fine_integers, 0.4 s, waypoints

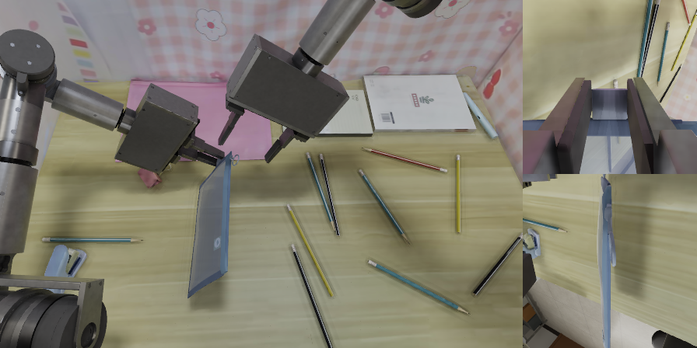R 503 83 163, -25 50 -83, -8 -86 -50, 80. L 533 147 86, -8 -81 -58, 15 -58 80, 16. Camera 212 81 586, 49 -4 -87, -4 -100 2
50344,8303,16328,-25849,187,3537,8000,53346,14687,8580,21893,1226,-1671,1592

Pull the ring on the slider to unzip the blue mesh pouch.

50193,9033,15493,-25850,190,3508,7408,53358,14680,8587,21878,1233,-1681,0
